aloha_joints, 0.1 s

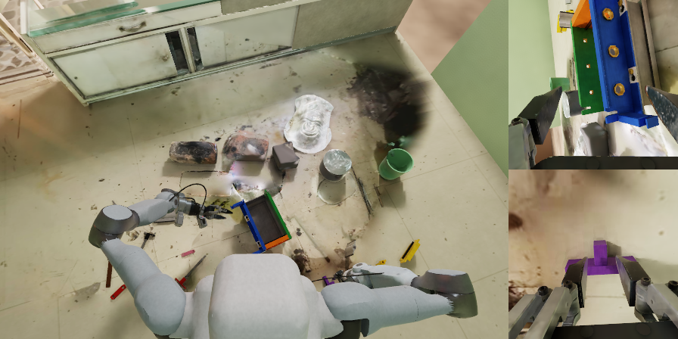R joints -30 12 -80 98 163 6 17, 94 -401 47, -5 12 -99, -92 -39 0, 31. L joints -5 -45 100 -65 58 -35 -52, 386 116 202, -8 -90 -42, -6 43 -90, 85. Camera 46 15 1509, 41 -2 -91, 0 -100 2
[-0.085, -0.788, 1.737, -1.128, 1.004, -0.615, -0.902, 0.84, -0.519, 0.218, -1.388, 1.707, 2.851, 0.112, 0.297, 0.31]

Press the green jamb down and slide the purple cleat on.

[-0.085, -0.788, 1.737, -1.128, 1.004, -0.615, -0.902, 0.85, -0.586, 0.234, -1.320, 1.688, 2.843, 0.111, 0.300, 0.32]
